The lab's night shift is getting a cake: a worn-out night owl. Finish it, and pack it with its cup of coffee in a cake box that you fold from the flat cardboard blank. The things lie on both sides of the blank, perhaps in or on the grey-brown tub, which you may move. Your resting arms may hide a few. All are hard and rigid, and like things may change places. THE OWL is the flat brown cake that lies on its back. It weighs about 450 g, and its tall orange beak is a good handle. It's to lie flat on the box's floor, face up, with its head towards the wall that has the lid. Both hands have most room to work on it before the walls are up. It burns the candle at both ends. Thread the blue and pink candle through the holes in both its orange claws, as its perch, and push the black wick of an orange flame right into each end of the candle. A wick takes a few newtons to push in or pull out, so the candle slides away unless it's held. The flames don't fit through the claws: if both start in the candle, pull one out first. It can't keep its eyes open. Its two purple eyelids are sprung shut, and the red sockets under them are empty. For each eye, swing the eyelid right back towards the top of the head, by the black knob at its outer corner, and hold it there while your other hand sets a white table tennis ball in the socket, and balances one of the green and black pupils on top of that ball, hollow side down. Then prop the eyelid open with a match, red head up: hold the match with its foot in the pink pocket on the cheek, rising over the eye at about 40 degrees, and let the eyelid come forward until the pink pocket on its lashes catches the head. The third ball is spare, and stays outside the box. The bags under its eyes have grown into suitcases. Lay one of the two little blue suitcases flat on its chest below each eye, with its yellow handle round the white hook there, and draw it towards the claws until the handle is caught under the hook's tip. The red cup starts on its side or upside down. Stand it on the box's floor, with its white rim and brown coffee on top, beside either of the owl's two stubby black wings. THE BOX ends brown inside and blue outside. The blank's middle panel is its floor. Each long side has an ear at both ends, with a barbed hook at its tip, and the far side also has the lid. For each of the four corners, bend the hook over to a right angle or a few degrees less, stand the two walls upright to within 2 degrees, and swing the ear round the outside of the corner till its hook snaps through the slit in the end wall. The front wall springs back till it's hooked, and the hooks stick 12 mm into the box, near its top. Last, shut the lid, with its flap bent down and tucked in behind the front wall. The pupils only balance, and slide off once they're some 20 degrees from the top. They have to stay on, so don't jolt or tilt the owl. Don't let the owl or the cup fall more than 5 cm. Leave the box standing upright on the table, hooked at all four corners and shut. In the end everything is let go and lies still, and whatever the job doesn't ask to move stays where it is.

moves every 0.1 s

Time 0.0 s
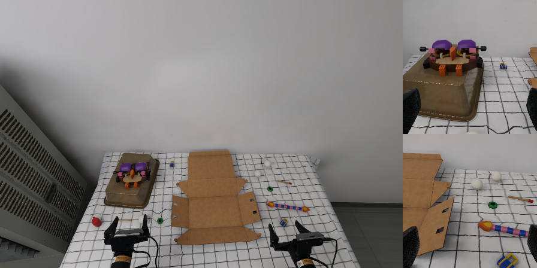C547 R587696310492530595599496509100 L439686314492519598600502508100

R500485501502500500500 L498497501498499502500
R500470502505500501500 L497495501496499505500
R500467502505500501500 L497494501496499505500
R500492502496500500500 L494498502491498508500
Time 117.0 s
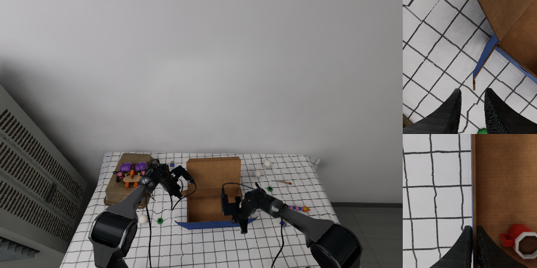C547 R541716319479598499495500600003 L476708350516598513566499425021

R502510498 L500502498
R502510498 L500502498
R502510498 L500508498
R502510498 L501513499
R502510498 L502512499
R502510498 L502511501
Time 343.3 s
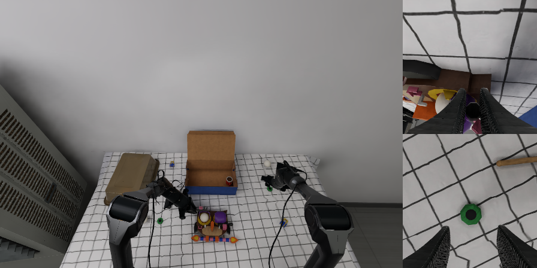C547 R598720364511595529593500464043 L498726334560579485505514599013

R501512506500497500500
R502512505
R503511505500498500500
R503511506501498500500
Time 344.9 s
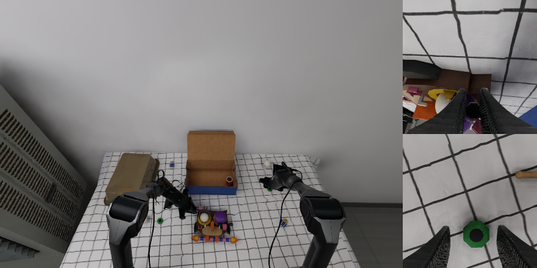C547 R598729368508595530597500474043 L498726334560579485505514599013

R504510501
R503512500
R503513499
R503515498
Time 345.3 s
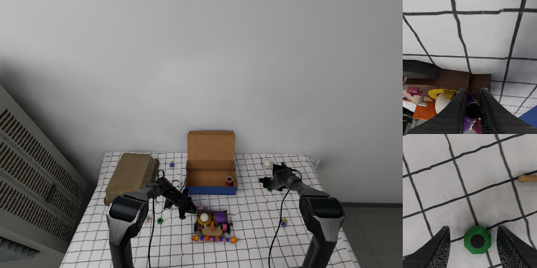C547 R598731369507595531597501474043 L498726334560579485505514599013

R503516498
R504514497
R504512496
R504510496
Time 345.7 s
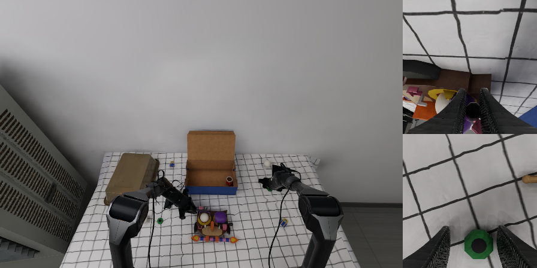C547 R598732369507595531597501475043 L498726334560579485505514599013

R504509496
R504509496
R504509496
R504509496
R503507496
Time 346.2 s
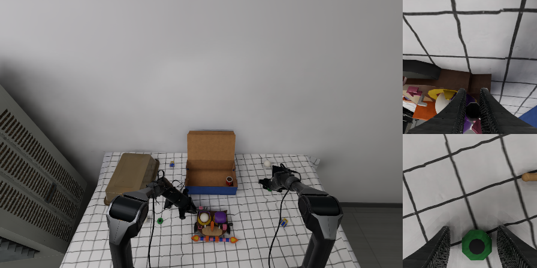C547 R599734369507595531597501474043 L498726334560579485505514599013

R502504498
R502504497
R501504497
R500500500500500500500
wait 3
R500501500500500500495
R500500500500500500495
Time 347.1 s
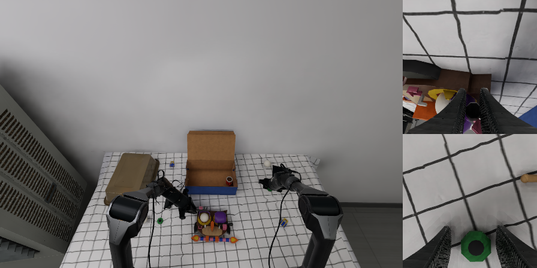C547 R599734369508595532597501474040 L498726334560579485505514599013

R500500500500500500492
R500500500500500500492
R500501500500500500492
R500500500500500500492
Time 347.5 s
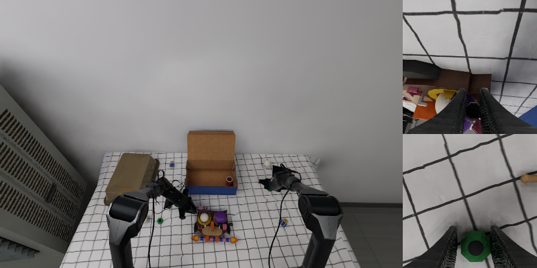C547 R599734369508595532597501474028 L498726334560579485505514599013

R500500500500500500492
R500500499500500500492
R500501499500500500492
R500501499500500500495
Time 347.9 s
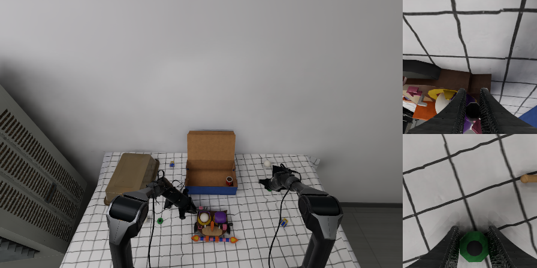C547 R599734369508595532597501474026 L498726334560579485505514599013

R500500500500500500495
R500500499500500500506
hold
hold
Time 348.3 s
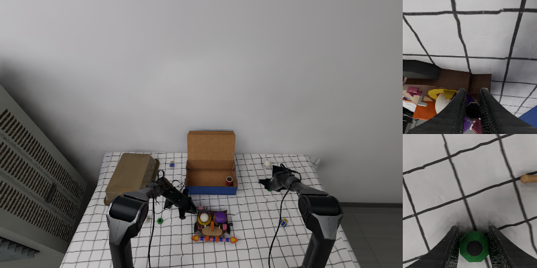C547 R599734369508595532597501474026 L498726334560579485505514599013

hold
R496487500
R493473501501498500500
R478462503503493500500
R463455507506489501500
R454458507507486501500
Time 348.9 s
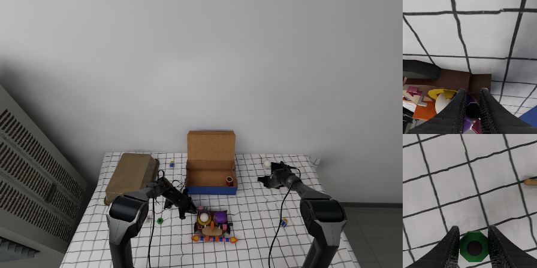C547 R594725369506594535598501480026 L498726334560579485505514599013

R453465504506486501500
R457470501505487501500
R458472499504488501500
R457473497504487501500
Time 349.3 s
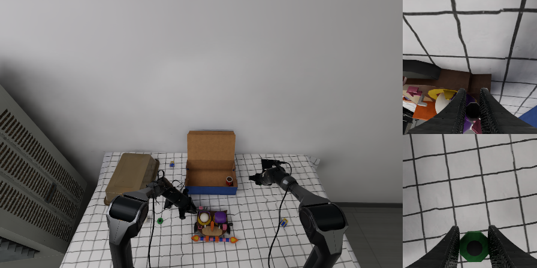C547 R580717369500592539600502494026 L498726334560579485505514599013

R457473497504487501500
R456474494504487501500
R455475492504487501500
R457476491503487501500
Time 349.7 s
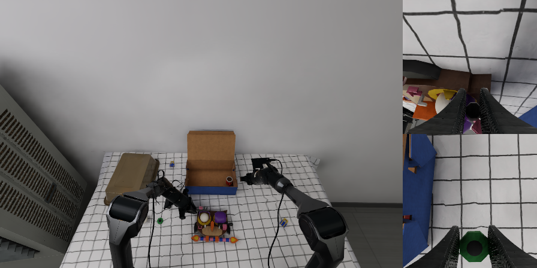C547 R567712367494591542600502508026 L498726334560579485505514599013

R457478489503486501500
R456479487502486501500
R457480486502486501500
R457482483502486501500
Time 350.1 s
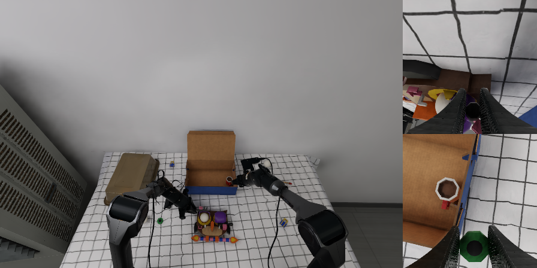C547 R554708364488590542597502523026 L498726334560579485505514599013

R457483481502486501500
R458484480501486501500
R459486478500485500500
R459488476500485500500
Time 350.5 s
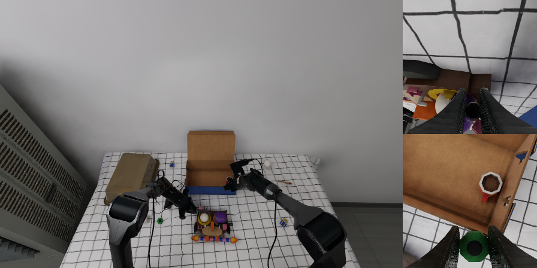C547 R542706357483590540593501537026 L498726334560579485505514599013

R460488476500486500500
R461491474499486500500
R461493472499485500500
R463494472499485499500
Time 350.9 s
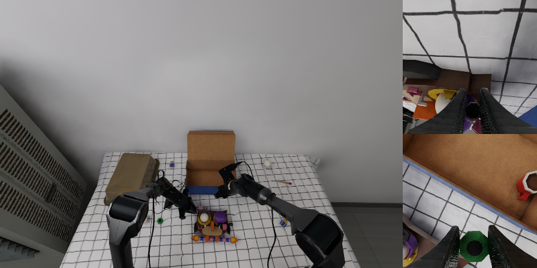C547 R530705349478591535586501551026 L498726334560579485505514599013

R464497470498485499500
R465499468498485498500
R466501468497486498500
R468505466497486497500
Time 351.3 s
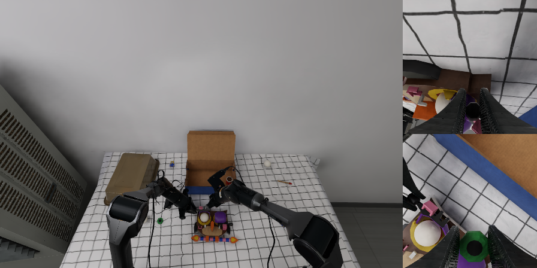C547 R520706340475592530577500564026 L498726334560579485505514599013

R470507465496486497500
R472508466496486497500
R480504476497490498500
R484507482498492498500
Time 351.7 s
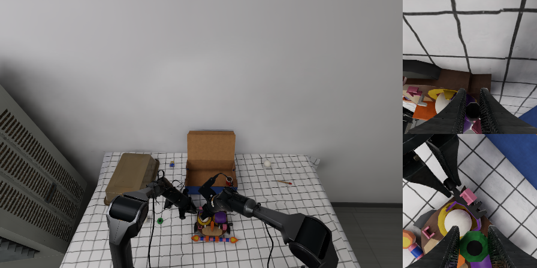C547 R513710331475594523569500573026 L498726334560579485505514599013

R486509486498493498500
R487511487498494498500
R488509489499494499500
R489506494499496500500
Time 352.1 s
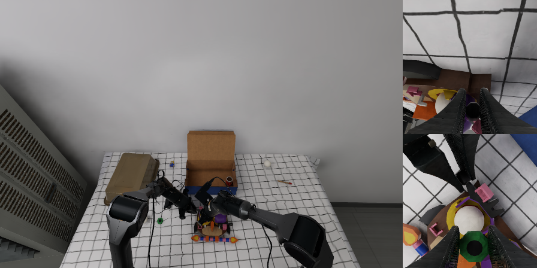C547 R511714328477595520565500576026 L498726334560579485505514599013

R491506498
R492506500
R493505502
R493505502
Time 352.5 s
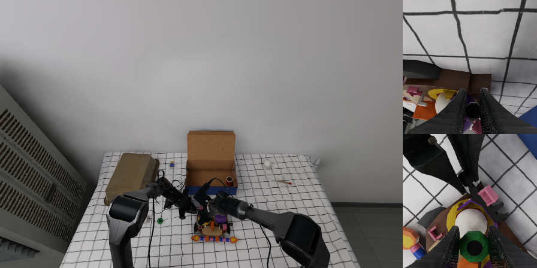C547 R510717328477595520564500577026 L498726334560579485505514599013

R494505502
R495503501
R496501500
R497500499
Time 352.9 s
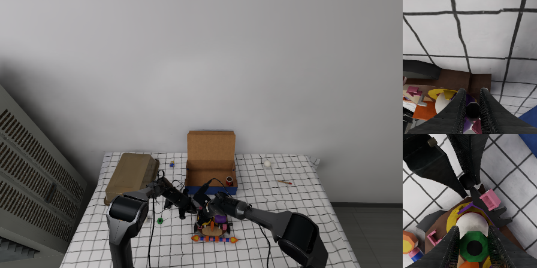C547 R509718328477595520564500577026 L498726334560579485505514599013

R497499499
R497499500
R498499499
R498499499
R498499500
R498499500
R498499500
R498499500
R498499500
R498499500
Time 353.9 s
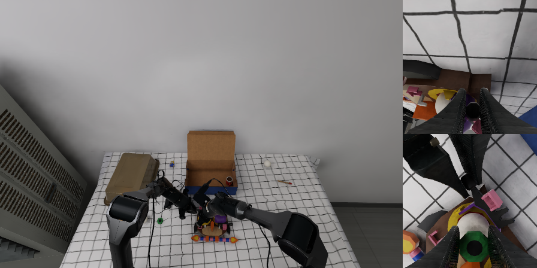C547 R509718328476595519563500577026 L498726334560579485505514599013

R498499500
R498498500
R498498501
R498498501
R499498500
R499498500
R499498501
R498498500
R498498500
R499498501
R499498501
R498498500
R499498501
R499498501
R498498500
R499498501
R499498501
R499498500
R497501502501501501500
R496503504
R496503503
R497504502
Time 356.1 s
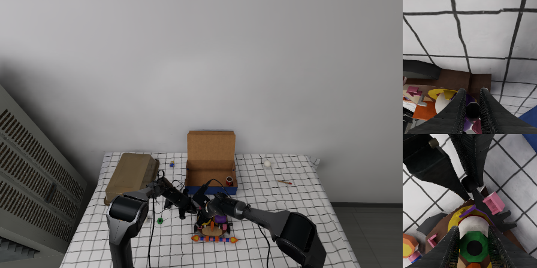C547 R508720328476595519563500578026 L498726334560579485505514599013

R497505502
R497504502
R498504502
R499504501
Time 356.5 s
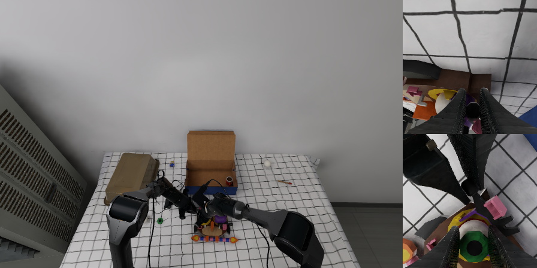C547 R507721329475595519563501578026 L498726334560579485505514599013

R499503501
R500502500
hold
hold
hold
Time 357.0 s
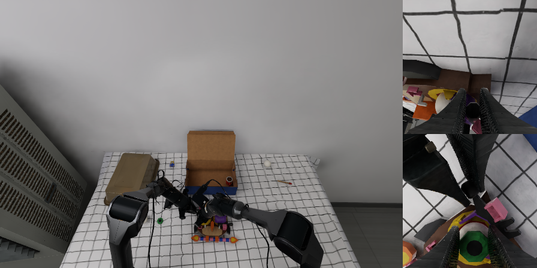C547 R507721329475595520563501577026 L498726334560579485505514599013

hold
hold
hold
hold
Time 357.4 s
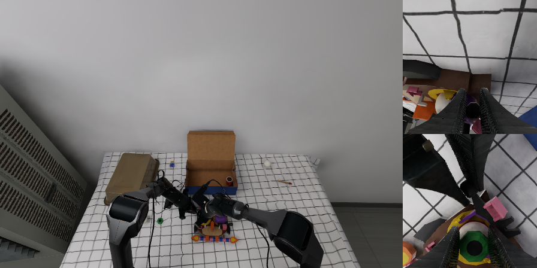C547 R507722329475595520564501577026 L498726334560579485505514599013

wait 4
R501500500
hold
hold
hold
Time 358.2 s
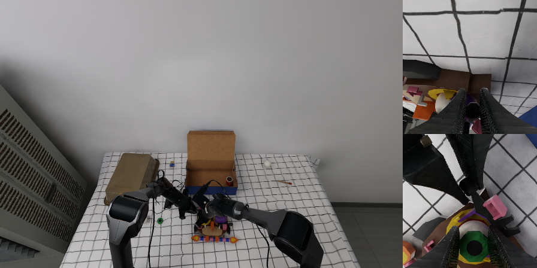C547 R507722329476595520564501577026 L498726334560579485505514599013

hold
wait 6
R500499500500500500514
R500499500501500500511
R500499500501500500506
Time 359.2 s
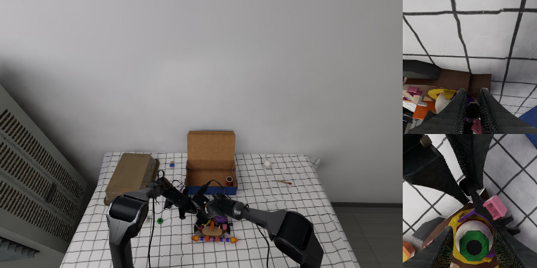C547 R508722329476595520564500577037 L498726334560579485505514599013

hold
hold
hold
hold
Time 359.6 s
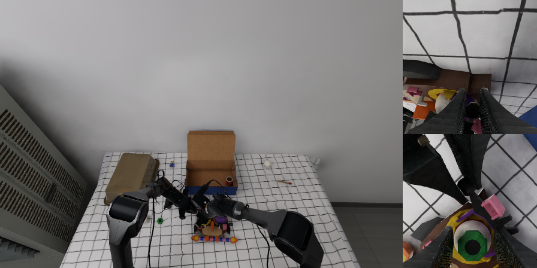C547 R508722329476595520564500577037 L498726334560579485505514599013

hold
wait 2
R501488496
R502476492
R507472500498506502500
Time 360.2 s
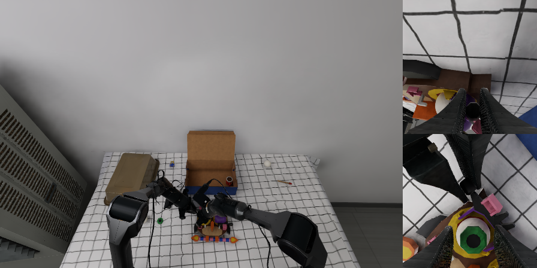C547 R508718328475594521564500576037 L498726334560579485505514599013

R511474511497513503500
R514480521496518505500
R518483527496522505500
R519486529495523506500
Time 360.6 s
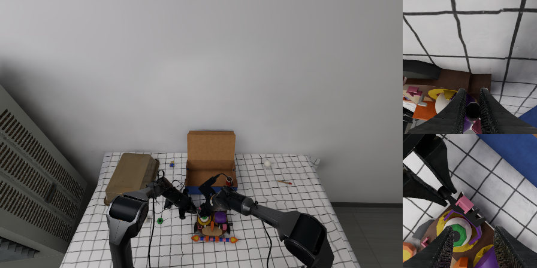C547 R513711335475594524577504564037 L498726334560579485505514599013

R520487529495523506500
R520488528495523506495
R521488527495523506495
R522488526495523506492
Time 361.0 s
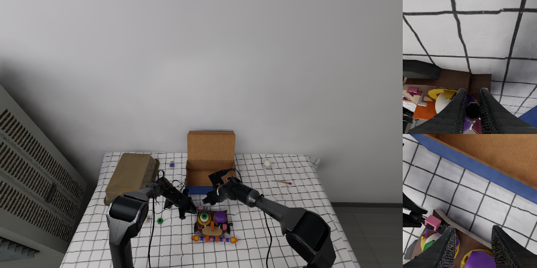C547 R520708344476593527590512542031 L498726334560579485505514599013

R523489526495523506492
R524490526495523506493
R525492525494523506500
R526493524494522506500
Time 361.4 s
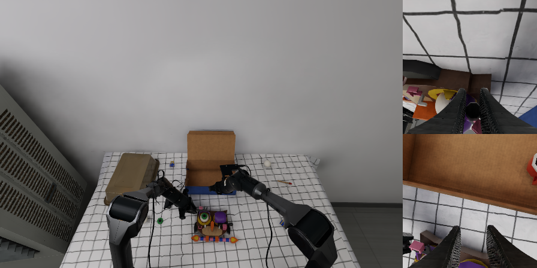C547 R528705352477593529597519517024 L498726334560579485505514599013

R526494523494522506500
R527495522494522506500
R527497522494523506500
R528499521494523505500
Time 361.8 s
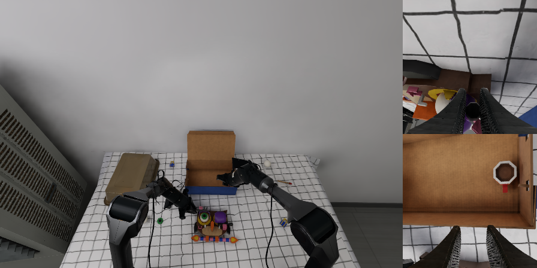C547 R538703360478592532596525492023 L498726334560579485505514599013

R529500520493523505500
R530502519493522506500
R531502519493522506500
R529503516493521506500
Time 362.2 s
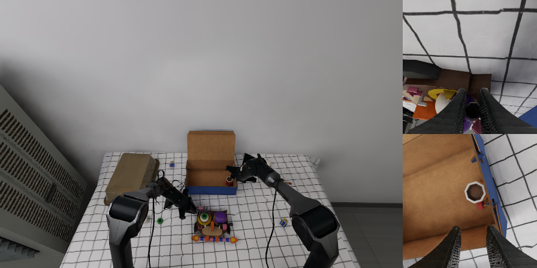C547 R548702366481593532590530468023 L498726334560579485505514599013

R525504514493518505500
R521504511494515504500
R513504506496510503500
R510504504496508502500
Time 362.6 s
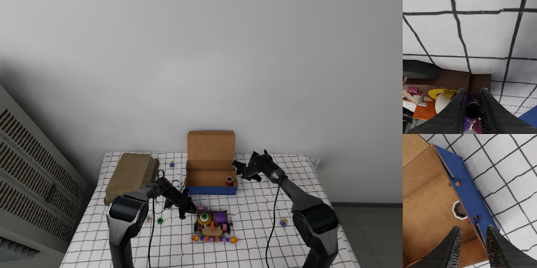C547 R555702369482593532582532453023 L498726334560579485505514599013

R509504504496507502500
R510504505496507502500
R510504504496507502500
R509504504496506502500
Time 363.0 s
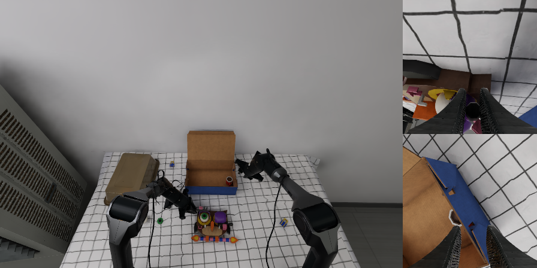C547 R558703371483593532578532447023 L498726334560579485505514599013

R508504504496506503500
R508504504497506503500
R506504502497505502500
R503503501497503501500
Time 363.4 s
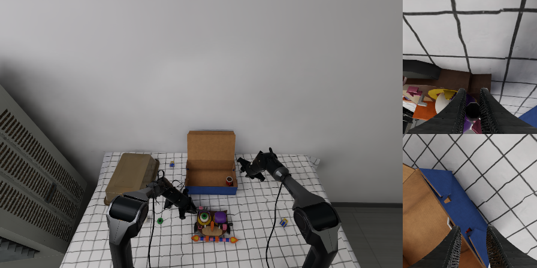C547 R560703372483593532575533443023 L498726334560579485505514599013

R501503501
R501503500
R501504500
R501504500
R501504500
R501504500
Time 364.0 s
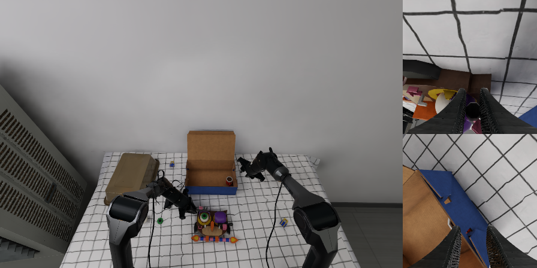C547 R560703372483593532574533442023 L498726334560579485505514599013

R501504500
R500503500
hold
hold
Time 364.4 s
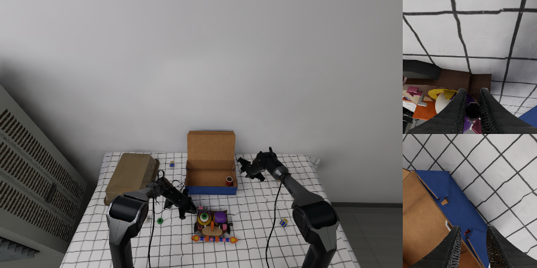C547 R560704372483594530574532441023 L498726334560579485505514599013

hold
R511501504499507502500
R523503509497514504500
R532504511496519505500
